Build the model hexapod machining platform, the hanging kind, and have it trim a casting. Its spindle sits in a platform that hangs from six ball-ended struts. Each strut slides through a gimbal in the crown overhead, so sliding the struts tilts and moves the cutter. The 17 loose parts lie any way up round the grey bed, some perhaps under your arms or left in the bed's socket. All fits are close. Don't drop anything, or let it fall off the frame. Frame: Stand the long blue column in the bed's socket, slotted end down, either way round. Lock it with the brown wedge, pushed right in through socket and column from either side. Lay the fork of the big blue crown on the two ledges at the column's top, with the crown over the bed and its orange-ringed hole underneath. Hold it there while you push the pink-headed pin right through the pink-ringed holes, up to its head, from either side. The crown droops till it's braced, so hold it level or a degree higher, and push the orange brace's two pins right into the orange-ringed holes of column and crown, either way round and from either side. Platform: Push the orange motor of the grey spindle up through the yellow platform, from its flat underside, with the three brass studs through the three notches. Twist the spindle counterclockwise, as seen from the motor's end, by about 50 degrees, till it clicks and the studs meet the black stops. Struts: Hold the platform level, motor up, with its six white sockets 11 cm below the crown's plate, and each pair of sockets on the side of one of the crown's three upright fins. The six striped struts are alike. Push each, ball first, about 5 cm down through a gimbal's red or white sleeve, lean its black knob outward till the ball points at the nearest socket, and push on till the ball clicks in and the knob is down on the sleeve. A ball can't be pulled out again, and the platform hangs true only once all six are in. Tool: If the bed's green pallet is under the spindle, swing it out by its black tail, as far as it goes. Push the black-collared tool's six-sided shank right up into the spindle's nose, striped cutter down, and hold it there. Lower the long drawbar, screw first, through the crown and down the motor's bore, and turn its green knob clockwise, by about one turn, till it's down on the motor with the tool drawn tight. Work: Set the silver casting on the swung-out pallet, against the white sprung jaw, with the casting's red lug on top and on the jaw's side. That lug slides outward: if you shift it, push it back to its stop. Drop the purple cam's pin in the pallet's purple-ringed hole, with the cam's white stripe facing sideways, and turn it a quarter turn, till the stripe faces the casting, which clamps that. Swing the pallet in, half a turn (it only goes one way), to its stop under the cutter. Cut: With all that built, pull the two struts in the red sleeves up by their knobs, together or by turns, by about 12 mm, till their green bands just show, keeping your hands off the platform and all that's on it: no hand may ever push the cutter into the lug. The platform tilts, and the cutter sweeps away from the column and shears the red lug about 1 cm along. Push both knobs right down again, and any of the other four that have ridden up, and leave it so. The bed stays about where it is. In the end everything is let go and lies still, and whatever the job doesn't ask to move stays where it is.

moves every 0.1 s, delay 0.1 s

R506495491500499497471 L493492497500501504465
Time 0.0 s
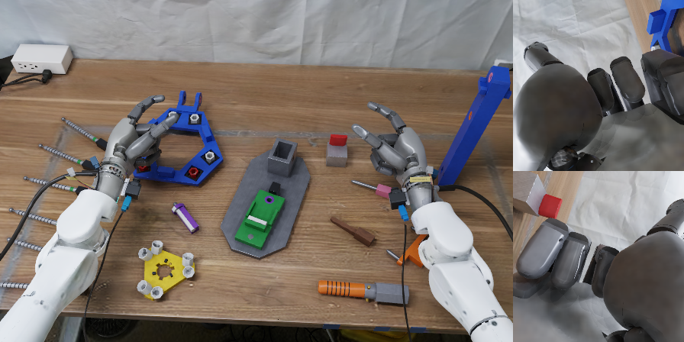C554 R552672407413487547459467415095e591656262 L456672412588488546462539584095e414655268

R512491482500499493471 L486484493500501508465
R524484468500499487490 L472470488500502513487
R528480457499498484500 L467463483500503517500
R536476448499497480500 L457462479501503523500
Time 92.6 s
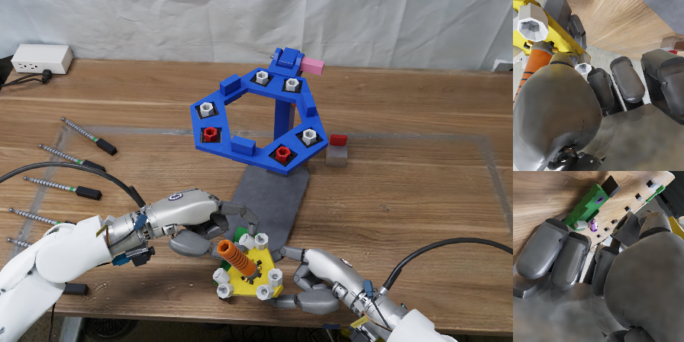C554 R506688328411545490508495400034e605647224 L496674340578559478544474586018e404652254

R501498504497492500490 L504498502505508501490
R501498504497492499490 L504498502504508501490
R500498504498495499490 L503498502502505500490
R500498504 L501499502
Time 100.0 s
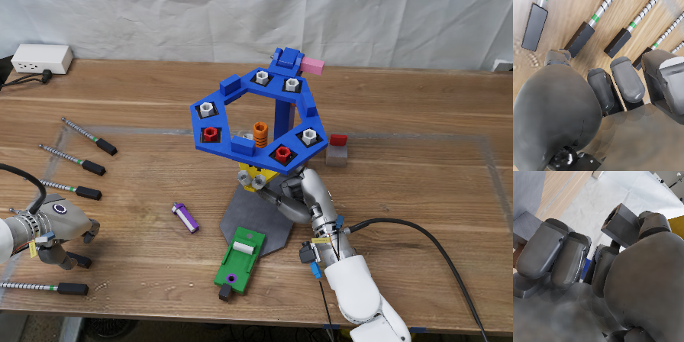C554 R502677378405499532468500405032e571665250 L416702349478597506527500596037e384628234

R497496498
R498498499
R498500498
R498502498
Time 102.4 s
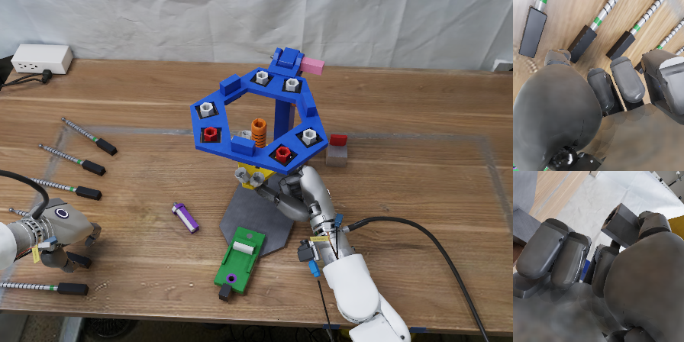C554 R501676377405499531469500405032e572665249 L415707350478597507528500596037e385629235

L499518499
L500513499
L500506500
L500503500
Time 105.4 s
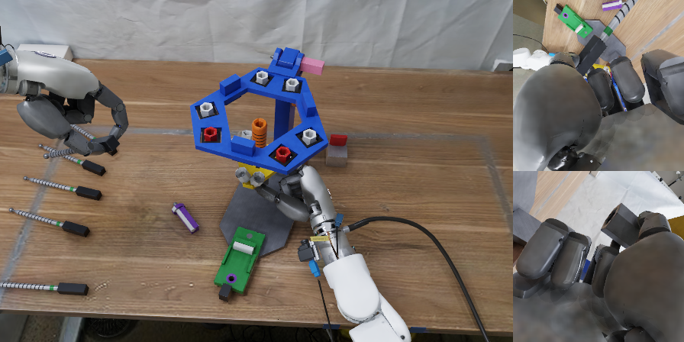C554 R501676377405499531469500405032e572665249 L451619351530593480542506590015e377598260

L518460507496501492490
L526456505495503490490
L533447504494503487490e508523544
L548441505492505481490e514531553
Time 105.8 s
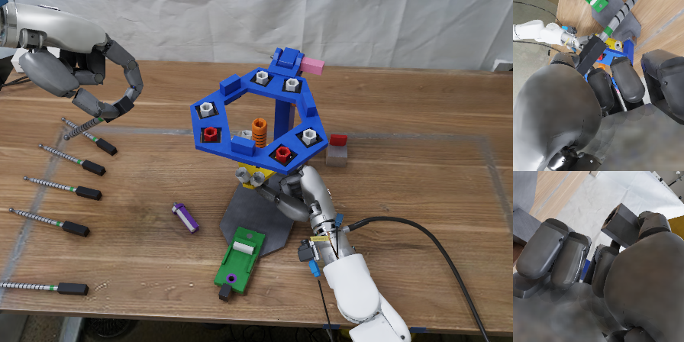C554 R501676377405499531469500405032e572665249 L458607353540588473543508590015e378594269

L557440505492506477490
L558452506491505477490
L559460506490505476490
L561477505488506475490
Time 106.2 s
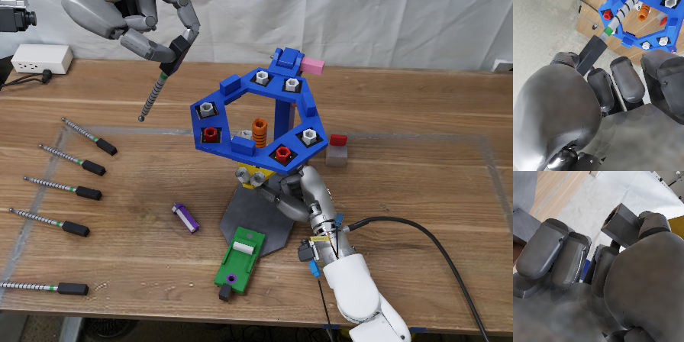C554 R501676377405499531469500405032e572665249 L480585354562567459552505585015e385605287

L561491506488506475490
L553504504489505479490
L544509503490504482490
L530512502493503488490
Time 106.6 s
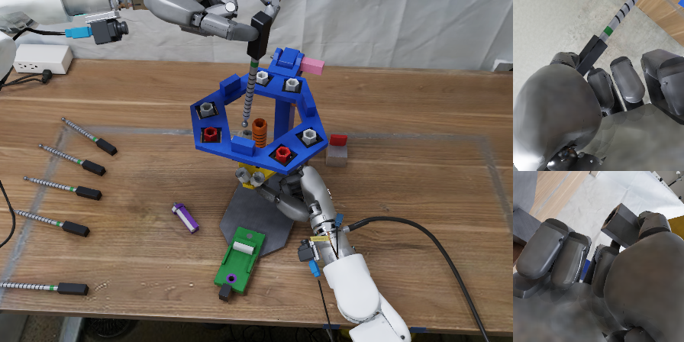C554 R501676377405499531469500405032e572665249 L502581356575537446558500581015e395618296

L521516501495503492490
L509514501497501496490
L503512501
L500507501
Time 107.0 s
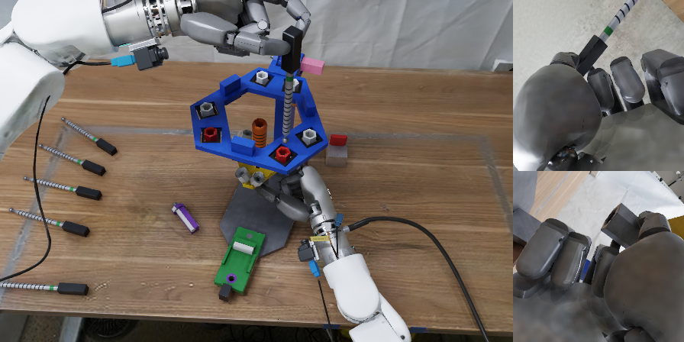C554 R501676377405499531469500405032e572665249 L510586356577526442561499579015e401625297

L500503501
hold
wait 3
L500503501500501500490
L500506500501502500490
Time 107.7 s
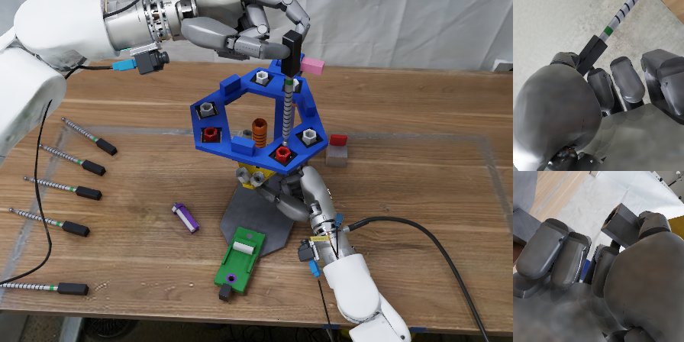C554 R501676377405499531469500405032e572665249 L509587356577526442561499579015e401626296

L500507500501503501490
L500506500501503501490
L501505500
L501505500
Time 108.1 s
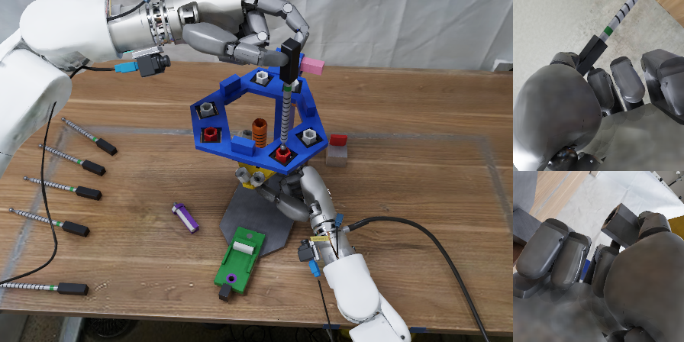C554 R501676377405499531469500405032e572665249 L509590356575528440563498578015e402626297

L500506499
L500508500
L500508500
L501508500
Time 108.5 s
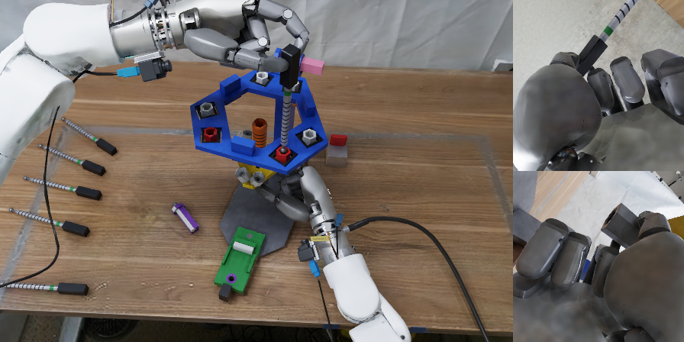C554 R501676377405499531469500405032e572665249 L509592356575528440563498577015e402627297

L500507499
L500506499
L500504500
L500503500
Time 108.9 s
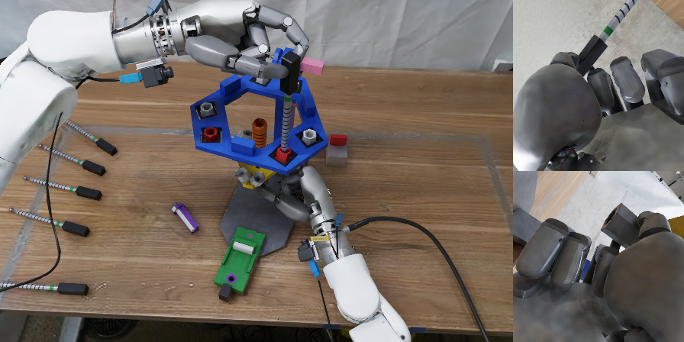C554 R501676377405499531469500405032e572665249 L510594356575528439563498577015e402628296

L500503500
L500502501
hold
hold
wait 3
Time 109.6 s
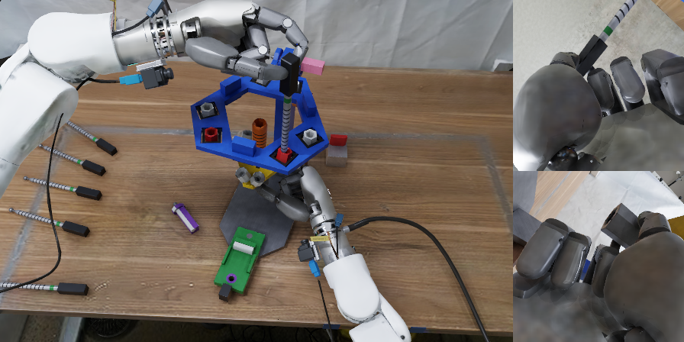C554 R501676377405499531469500405032e572665249 L510595356575528439564498577015e403629296

L500508500
L500516500
L501521499
L502520498500501501490
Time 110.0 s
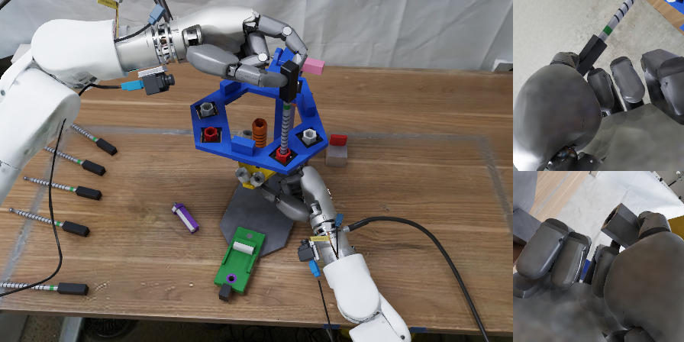C554 R501676377405499531469500405032e572665249 L510600356575528440563498577015e403630295

L506518495503500505490
L510515492506500508490
L511512490508500509490
L511510490508501510490
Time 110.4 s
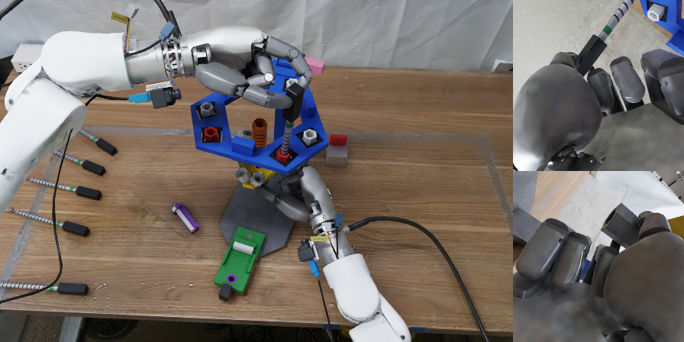C554 R501676377405499531469500405032e572665249 L512607355572538442563499578015e402630294

L509510491508501510490
L509510491508501509490
L508512493508500509490
L507512493507500510490
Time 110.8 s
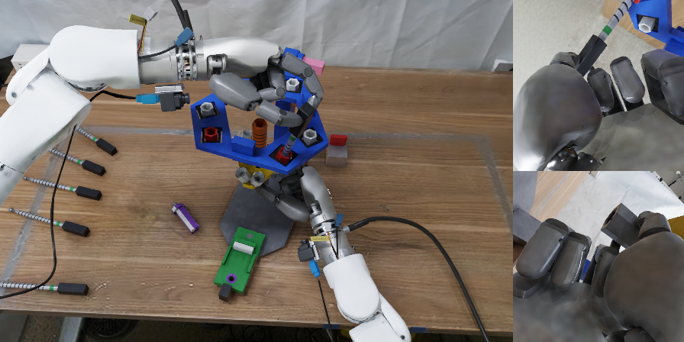C554 R501676377405499531469500405032e572665249 L516612352566554447563499577015e401627296

L505512494507500509490
L504512495507501509490
L502511497505501505490
L500507498502501502490
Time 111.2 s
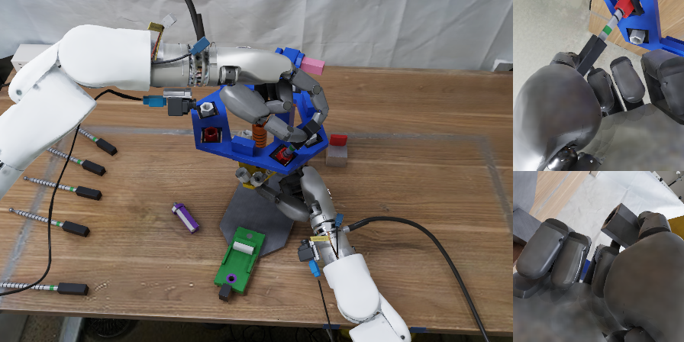C554 R501676377405499531469500405032e572665249 L517618351558566453563499577015e400625296

L500504499
L500503500
hold
hold
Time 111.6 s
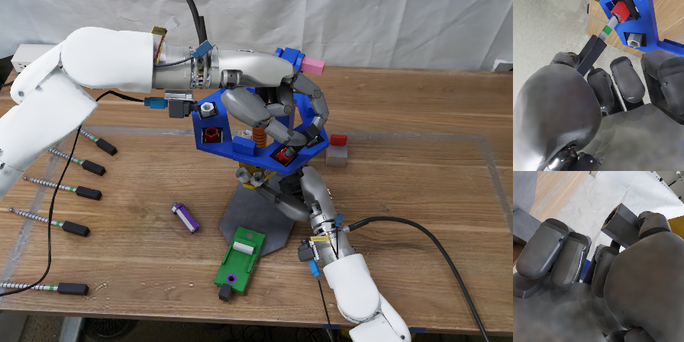C554 R501676377405499531469500405032e572665249 L517619351557568454564499577015e399625296

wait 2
L500502499503497500490
L499505499505495501490
L498506498504495501490
L499505499504496500490
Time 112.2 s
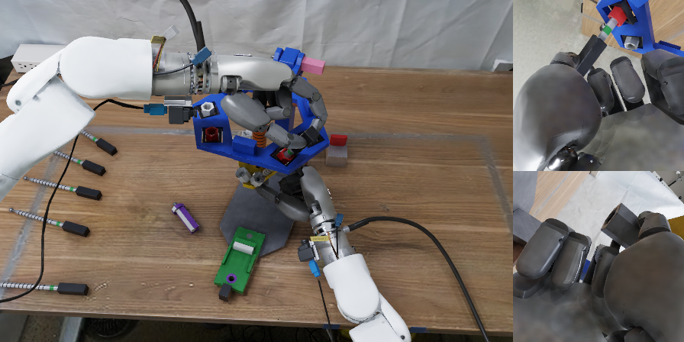C554 R502676377405499531469500405032e572665249 L517621351559570459560496580015e398625294

L498506500502498500490
L498505500
L497505502
L497507503
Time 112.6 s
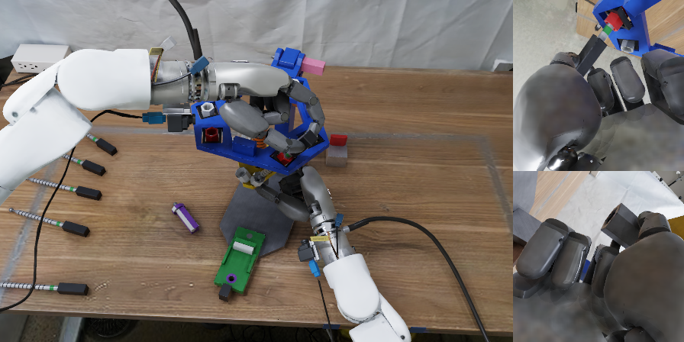C554 R502676377405499531469500405032e572665249 L517623351560571462558494581015e397625292

L497507503
L497507502
L496508503
L496509503
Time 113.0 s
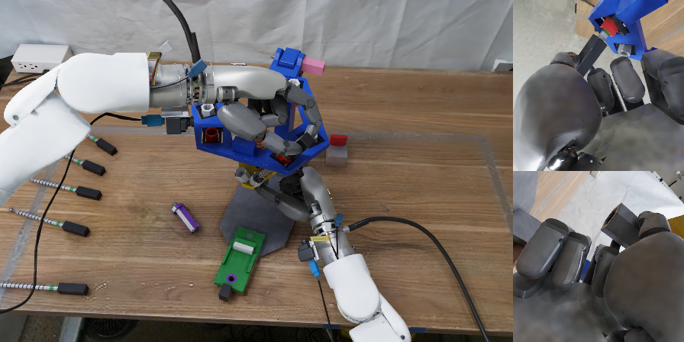C554 R502676377405499531469500405032e572665249 L516624352560571462559494581015e397626291

L496510504
L497508503
L497509503
L496509503
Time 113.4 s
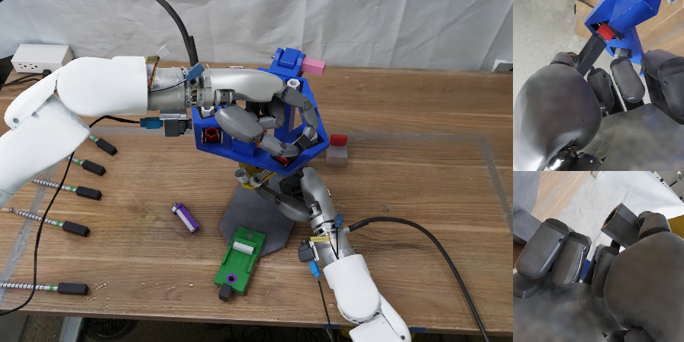C554 R502676377405500531469500405032e572665249 L515626352560570462559493581015e396626291

R500498500 L496509503
R500497500 L496510504
R500497500 L497509504
R500497500 L497509503
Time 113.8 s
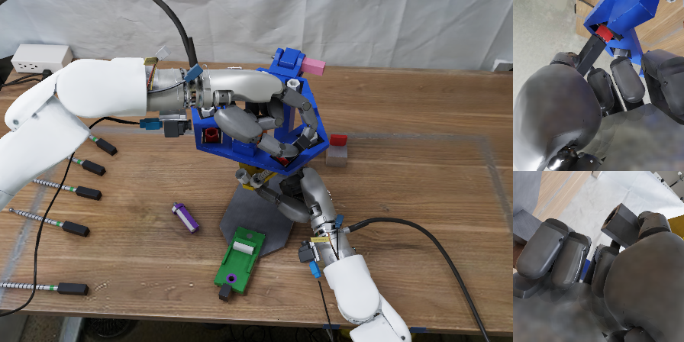C554 R502677377405500531469500405032e572665249 L515626352561570462559493580015e396627290

R500496500 L497509503
R500496500 L497509503
R500497500 L497509503
R500497500 L497509503
R500497500 L497509503
R500497500 L500500500500500500490
R500497500
R500497500
R499498500 L499502500
L499502500
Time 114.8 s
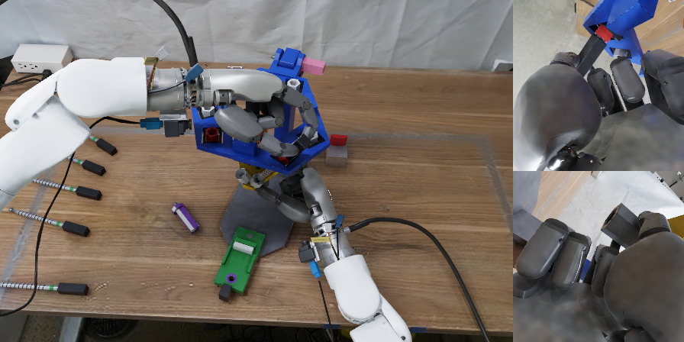C554 R502676377405500531469500405032e572665249 L515626352561570462559492580015e397627290

L499502500500500501517
L499502500500500501517
L499502500500500501514
R501504501
R501505501
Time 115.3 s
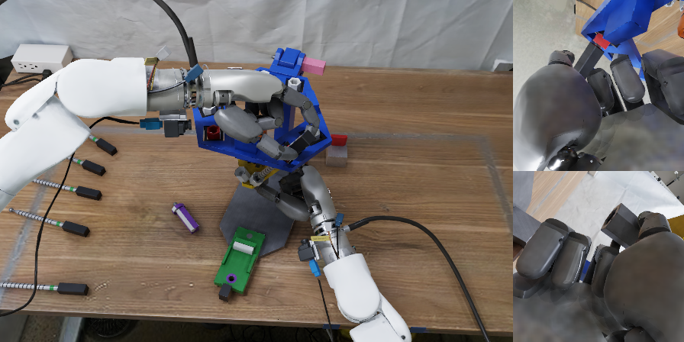C554 R501675377405499530470501405032e572665249 L515627353560570462559493580026e397627290

R501505501
R501504501
L495490503
L489481506
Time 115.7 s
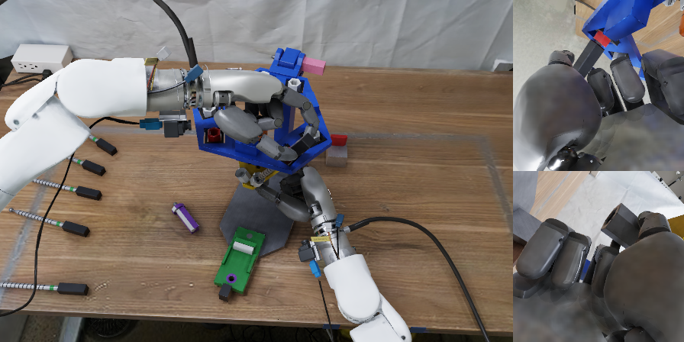C554 R502676377405499531469500405032e572665249 L515627352560570462559493580026e396626290

L470482505502496505500
L453488501504493510500
L441500492505491515511
L437509487506490518511
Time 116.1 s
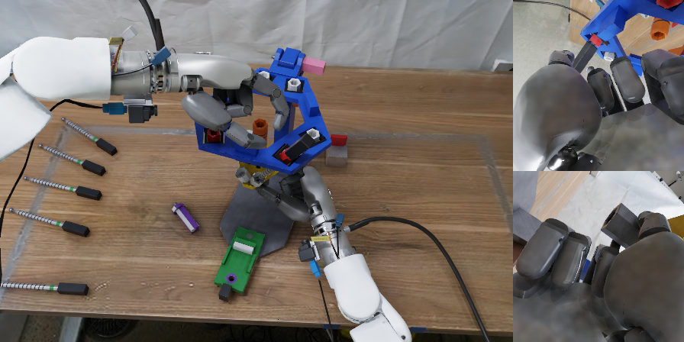C554 R502676377405499531469500405032e572665249 L501622353555577467555497584029e389617285

L442517486505491518506
L450519487505492516500
L458521488504493513500e490470457
L461523488503495513500e498517469
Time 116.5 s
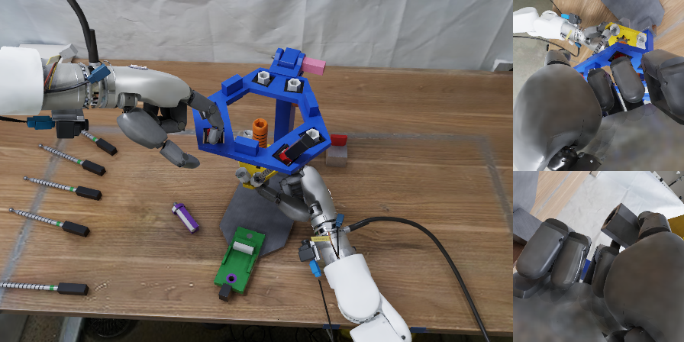C554 R502676377405499531469500405032e572665249 L477629349538591481543501590036e378601265

L459526487502494511500e502550471
L455524489503492511500
L455530488503491511500
L454536487504492512500
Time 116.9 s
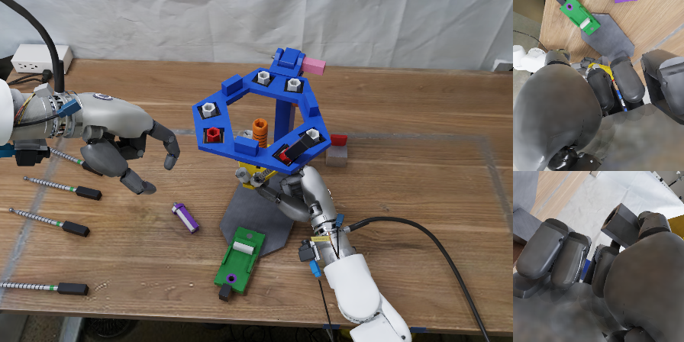C554 R502676377405499531469500405032e572665249 L462639346524596487535504594036e378611254

L453544485503492512500e510533458
L454546485503492513500
L456548485502493512500
L458550485502493512500
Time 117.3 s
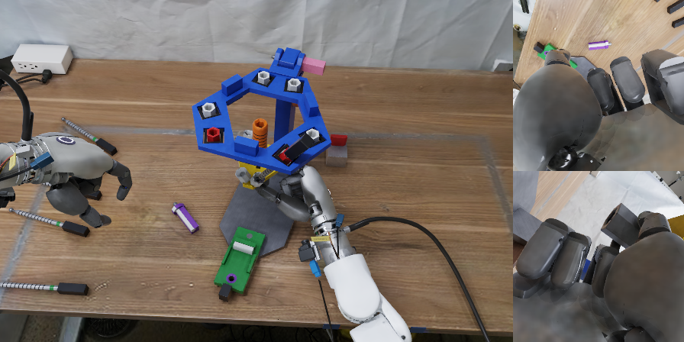C554 R502676377405499531469500405032e572665249 L439659342503600495522504597036e382624237

L460553486502493511500
L463555485502494510500
L463556485502494510500
L463558484501494510500
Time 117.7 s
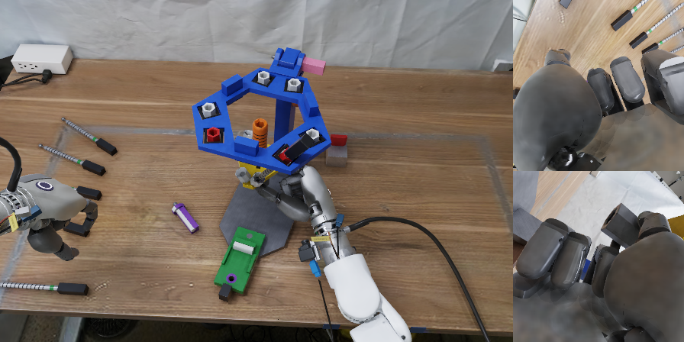C554 R502676377405499531469500405032e572665249 L424677340488599501513501599036e386628225

L472552486500495507500
L479545488499496505500
L488535492499498502500
L494529495499499500500
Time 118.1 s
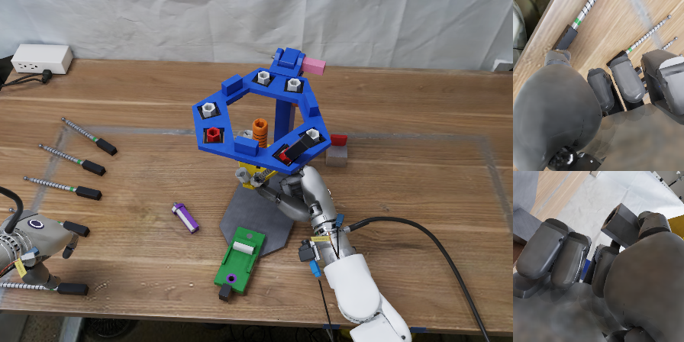C554 R502676377405499531469500405032e572665249 L412697336477597501506500600036e390630216

L497519498
L499513498
L499505500
L499503500
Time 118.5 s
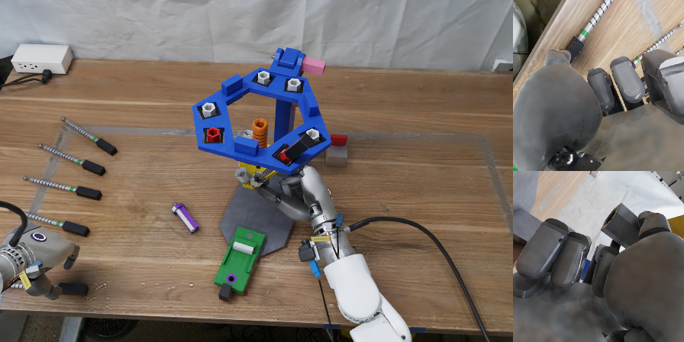C554 R502676377405499531469500405032e572665249 L411702335477597501506501600036e391631216

hold
hold
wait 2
L500510501
L499520502
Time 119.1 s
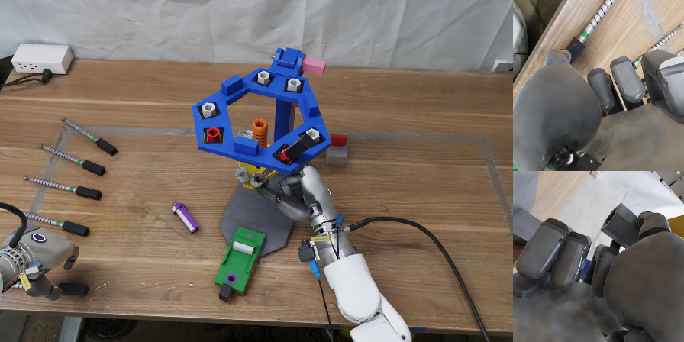C554 R502676377405499531469500405032e572665249 L410703336477597501506500600036e391631216

L499525500
L498524499
L499517499
L499511499
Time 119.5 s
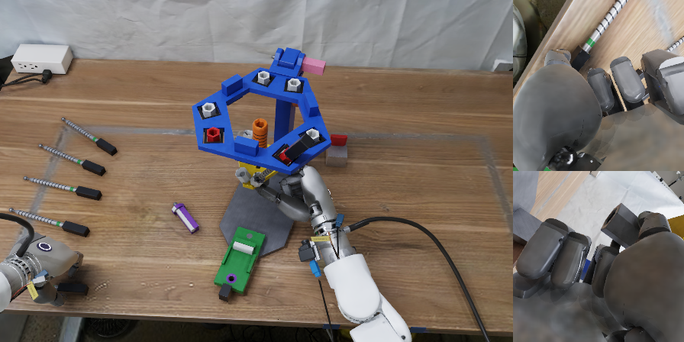C554 R502676377405499531469500405032e572665249 L410712335477597501506501600036e392633217

L499505501
L499502501
L500500501500500500462
L500500501500500500462
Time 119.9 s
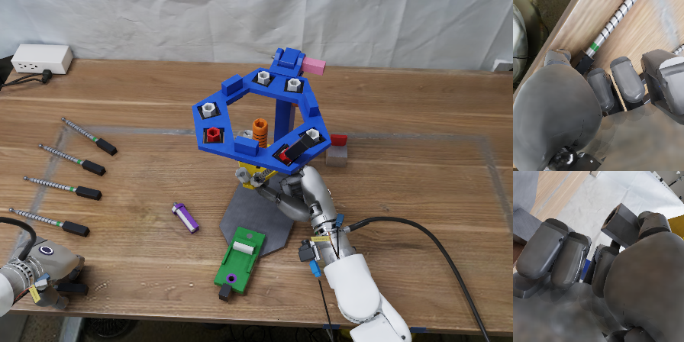C554 R502676377405499531469500405032e572665249 L410714335477597501506501600025e392633217

L500500500500499500488
L500500500500499500489
L500500500500500500489
hold
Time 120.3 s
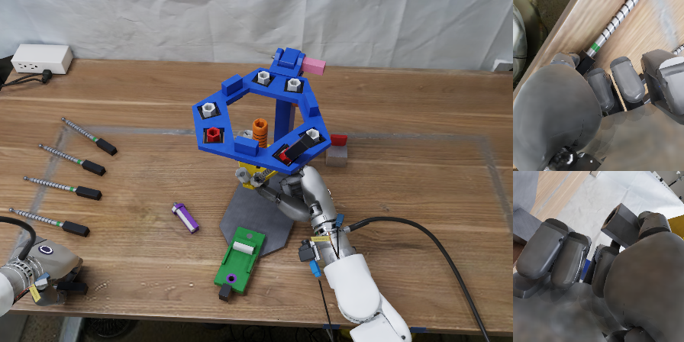C554 R502676377405499531469500405032e572665249 L410714336477597501505501600014e392633217

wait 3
L500488500
L499477501
L504459505501500497490
L509448507500500494490
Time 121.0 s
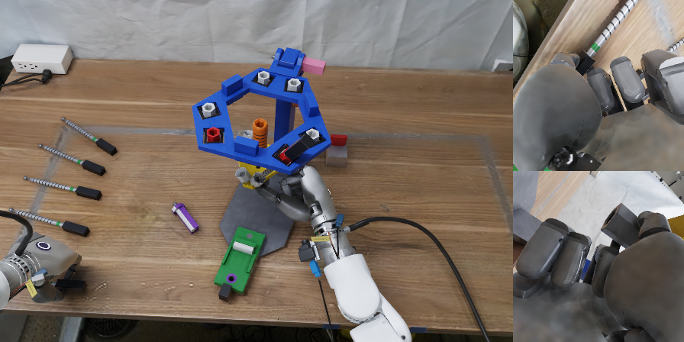C554 R502676377405499531469500405032e572665249 L411708335479598500505502600014e391632217

L516437510500500490490
L521433512500500487490
L523430515501500486490
L522431515501500486490
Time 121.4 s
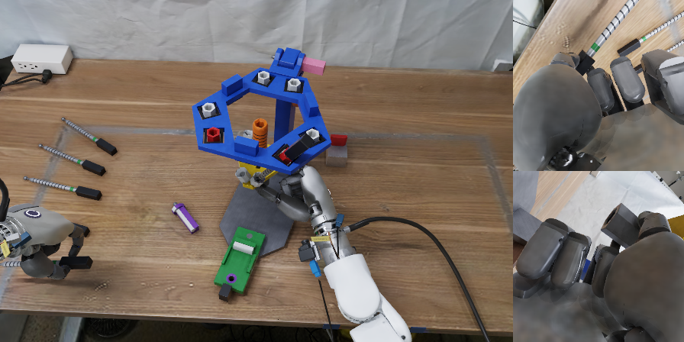C554 R502676377405499531469500405032e572665249 L422682337500600495506505600014e388630221

L522431514501500485490
L523432514500500485490
L524432514500500485490
L525432514500500485490
